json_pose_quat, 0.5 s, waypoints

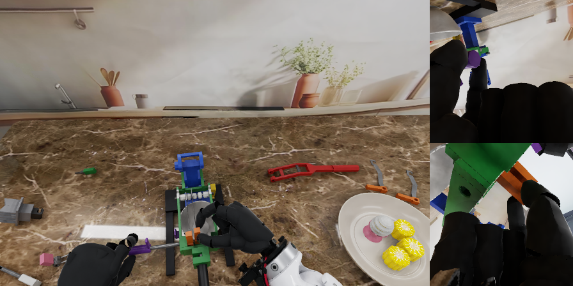R 373 22 149, -16 98 13, -99 -16 1, 8, tips 14 -140 193, 19 -149 181, -25 -133 94, -8 -135 88, 8 -125 80. L 348 155 102, 51 -64 -57, 80 11 59, 13, tips -1 138 196, 5 154 185, -23 131 94, -13 128 84, 4 124 76. Camera 160 -10 625, 69 0 -73, 0 -100 0
{"right": {"position": [0.373, 0.022, 0.149], "rotation": [0.485, -0.500, 0.431, 0.574], "gripper": 0.008, "thumb": [0.014, -0.140, 0.193], "index": [0.019, -0.149, 0.181], "middle": [-0.025, -0.133, 0.094], "ring": [-0.008, -0.135, 0.088], "little": [0.008, -0.125, 0.080]}, "left": {"position": [0.348, 0.155, 0.102], "rotation": [0.461, 0.666, 0.585, -0.022], "gripper": 0.013, "thumb": [-0.001, 0.138, 0.196], "index": [0.005, 0.154, 0.185], "middle": [-0.023, 0.131, 0.094], "ring": [-0.013, 0.128, 0.084], "little": [0.004, 0.124, 0.076]}}

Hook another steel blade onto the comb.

{"right": {"position": [0.371, 0.024, 0.145], "gripper": 0.000, "thumb": [0.013, -0.140, 0.193]}, "left": {"position": [0.347, 0.156, 0.101], "rotation": [0.458, 0.671, 0.583, -0.021], "gripper": 0.000}}
